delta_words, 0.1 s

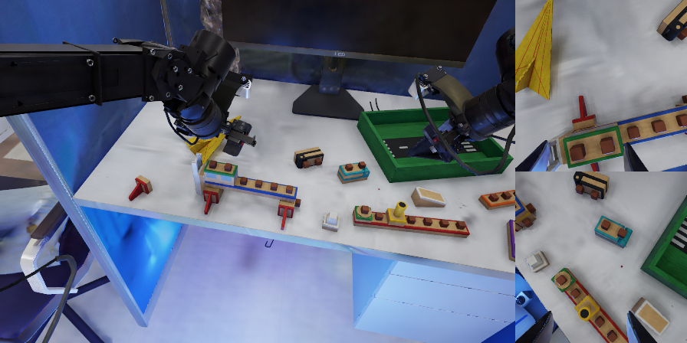R 290 349 419, -36 85 38, 75 2 66, 53. L -57 388 474, 21 83 52, 88 7 -46, 53. Camera 536, 2 71 71, 100 -3 0

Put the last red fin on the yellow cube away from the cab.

R right 0 open 1 L left 34 up 2 away 2 tipnear 2 cw 2 tipleft 1 open 1
